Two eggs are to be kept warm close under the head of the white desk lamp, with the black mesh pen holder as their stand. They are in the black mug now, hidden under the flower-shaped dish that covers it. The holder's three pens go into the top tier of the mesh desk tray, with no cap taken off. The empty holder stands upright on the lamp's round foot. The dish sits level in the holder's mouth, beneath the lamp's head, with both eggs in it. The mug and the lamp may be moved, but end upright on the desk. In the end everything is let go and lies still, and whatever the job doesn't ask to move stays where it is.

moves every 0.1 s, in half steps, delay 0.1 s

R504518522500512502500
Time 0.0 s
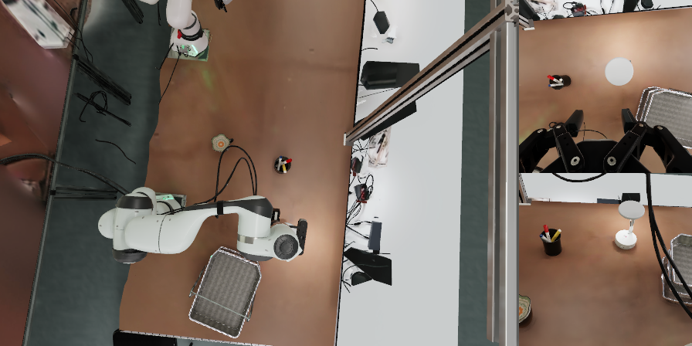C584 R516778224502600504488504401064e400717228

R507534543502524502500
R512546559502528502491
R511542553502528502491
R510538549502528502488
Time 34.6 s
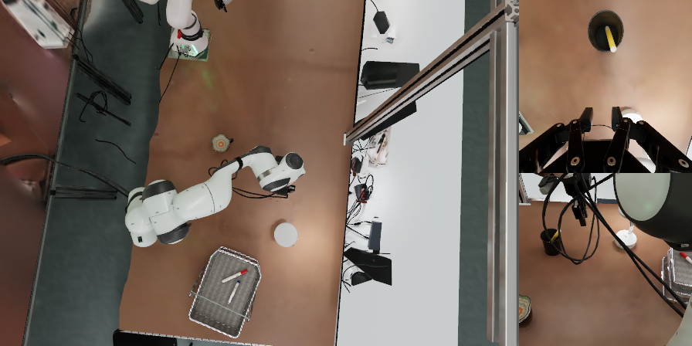C584 R523831263492598480598504479031e423729241

R526524558504484497500
R525524560504484499500
R529526559504484499500
R527522552504486497500
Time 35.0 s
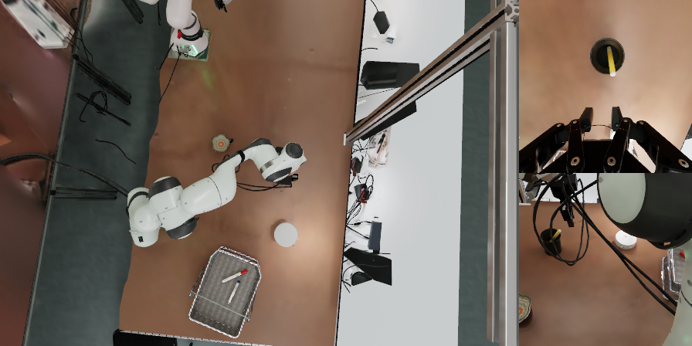C584 R528836275496598482600503491031e427733244

R519518543504488497500
R514514536502490500500
R510508518502494500500
R510510516500494500500
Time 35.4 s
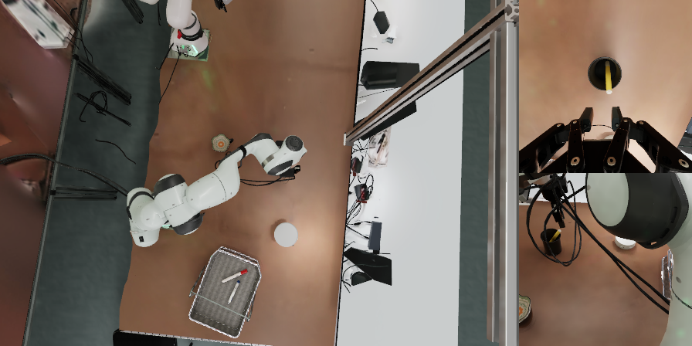C584 R532839284499599485600501499031e430737247

R510508516
R508510521502496500500
R507508515502496500500
R506506511
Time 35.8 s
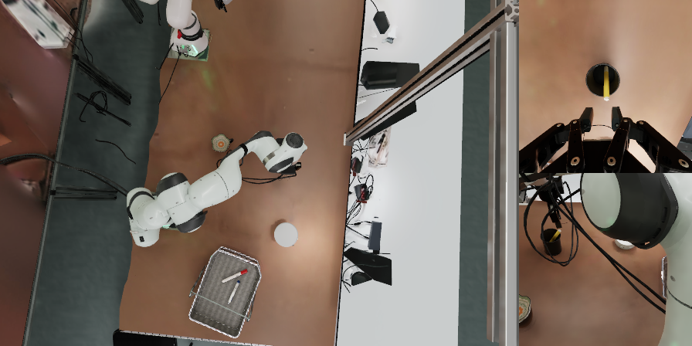C584 R534841287500599485600501502031e432739248

R505506513500496500500
R507508515
R507508513500496500500
R506504507
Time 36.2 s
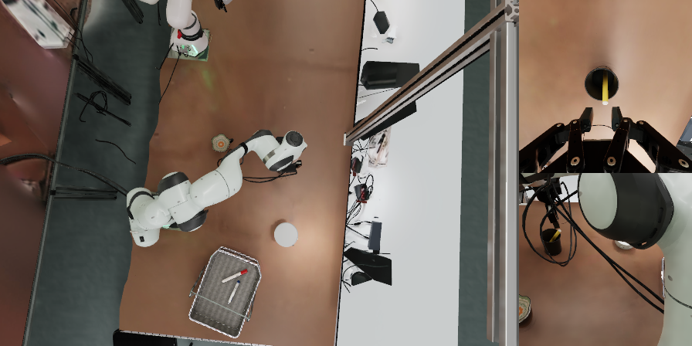C584 R535842290500599486600500504031e433740249

hold
hold
hold
hold
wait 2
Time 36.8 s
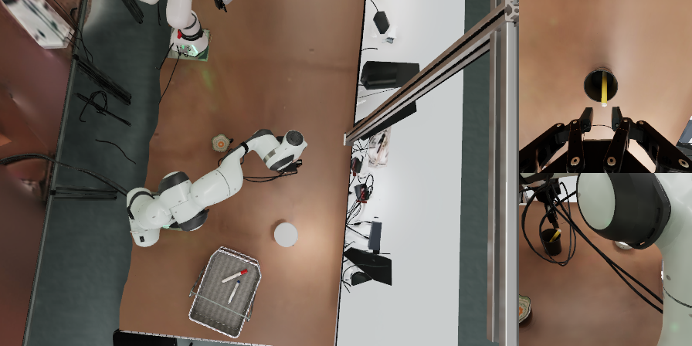C584 R535842291501599486600500505031e433740249

hold
R500528492
R501554485500504500500
R503568485
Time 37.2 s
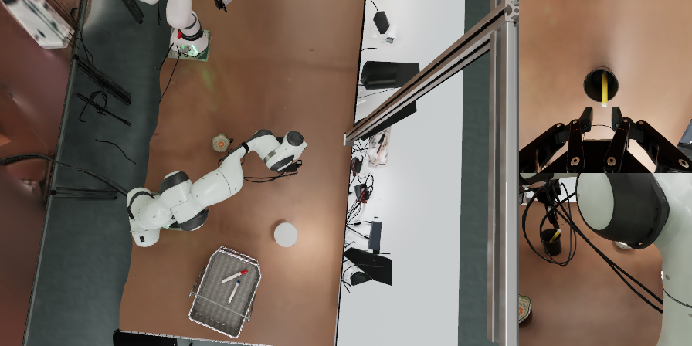C584 R535845290500599486600501505031e434741249

R504556491
R501530496
R500516498
R500508498
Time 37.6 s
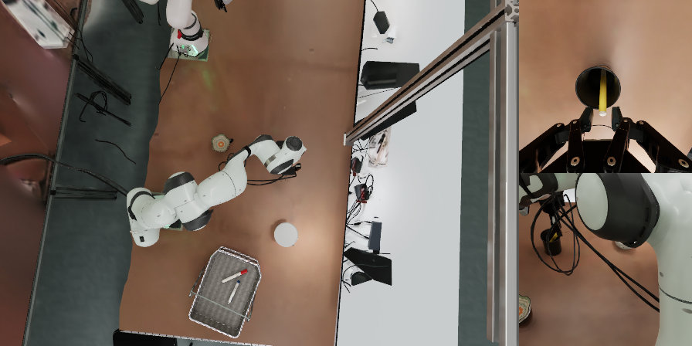C584 R535855288500599486600501504031e436744249

R500506500
R500506500500500500468
R500504500500500500469
R502502500502500500470
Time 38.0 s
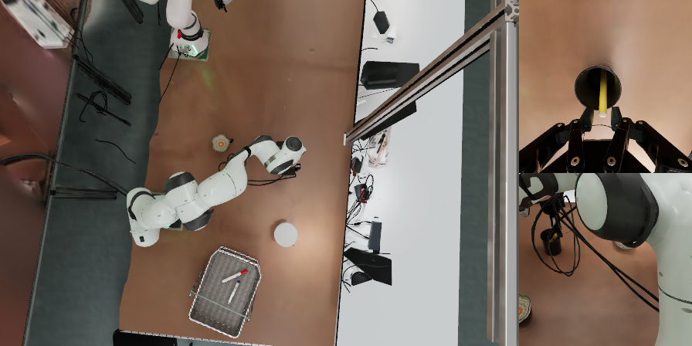C584 R535856288500599486600501504026e437744249

R502500500502502500477
R500500500502502500484
R498500500500500500486
R498460488500500500486
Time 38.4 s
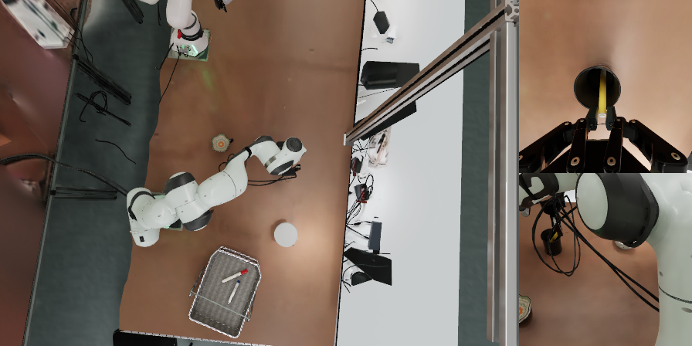C584 R536857287500599486600501503013e436744249

R501420473500500500486
R499394465
R496404470
R498416472
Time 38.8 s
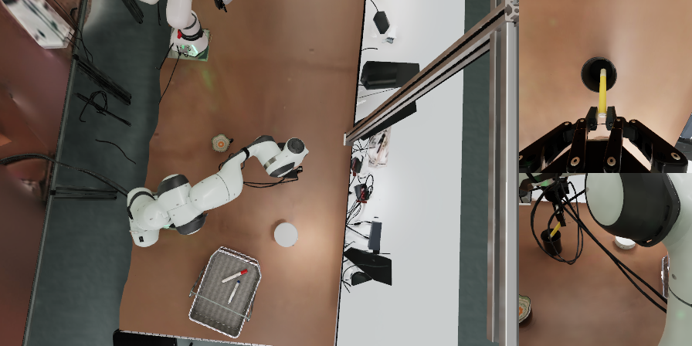C584 R536840282500599486600500503013e432738246

R500412471
R498444482
R495486497
R499516504
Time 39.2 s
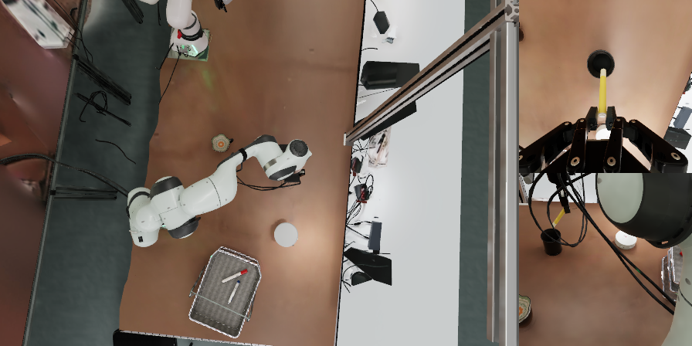C584 R536826278500599486600500504013e428734244

R504506501
R502494500
hold
hold
